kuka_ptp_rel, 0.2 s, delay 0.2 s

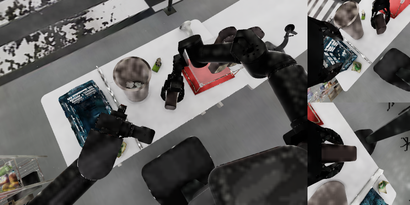R joints 101 -153 -55 -53 -24 -35 57, 404 -136 70, -36 31 -88, 66 75 0, 65. L joints -82 60 -92 -136 -27 27 -83, 399 164 276, 27 2 -96, -60 79 -15, 88. Camera 208 104 956, 25 -16 -95, -54 -84 0

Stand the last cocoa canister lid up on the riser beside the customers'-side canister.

R: PTP_REL {A1 -4.77, A2 1.54, A3 1.03, A4 -5.03, A5 -0.75, A6 7.34, A7 2.06}
R: GRIP(49.6)
L: GRIP(88.9)
